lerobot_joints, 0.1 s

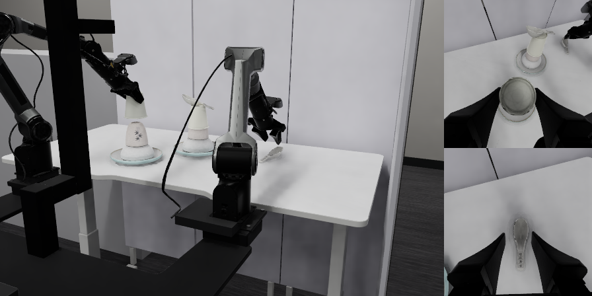R joints 18 126 -89 -35 34 58, 526 -220 69, 57 -15 -81, -28 -96 -2, 48. L joints -22 68 -43 2 26 -3, 307 187 212, 65 -23 -72, -34 -94 -1, 58. Camera -818 -645 426, 88 40 -27, 42 -91 1
{"right_j1.pos": 17.7, "right_j2.pos": 126.2, "right_j3.pos": -89.2, "right_j4.pos": -34.9, "right_j5.pos": 34.2, "right_j6.pos": 57.6, "right_grip.pos": 48, "left_j1.pos": -21.6, "left_j2.pos": 67.8, "left_j3.pos": -43.1, "left_j4.pos": 2.1, "left_j5.pos": 26.1, "left_j6.pos": -3.1, "left_grip.pos": 58}

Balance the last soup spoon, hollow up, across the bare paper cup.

{"right_j1.pos": 17.6, "right_j2.pos": 126.4, "right_j3.pos": -88.6, "right_j4.pos": -35.4, "right_j5.pos": 34.8, "right_j6.pos": 57.8, "right_grip.pos": 48, "left_j1.pos": -21.6, "left_j2.pos": 67.8, "left_j3.pos": -43.1, "left_j4.pos": 2.1, "left_j5.pos": 26.1, "left_j6.pos": -3.1, "left_grip.pos": 56}
